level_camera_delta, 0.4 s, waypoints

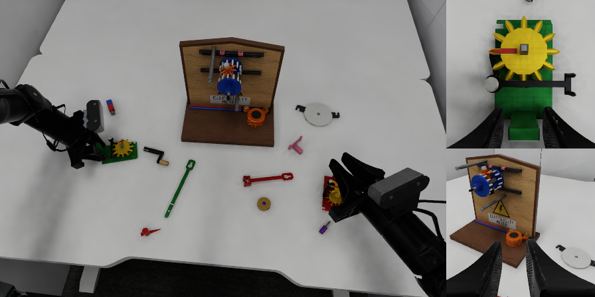R 203 483 250, -43 17 89, 90 0 44, 18. L -303 678 386, 34 94 7, 19 0 -98, 30. Camera 702, 0 87 50, 100 0 0

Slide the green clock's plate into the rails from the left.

R500500500500500500501 L500498500500500500470
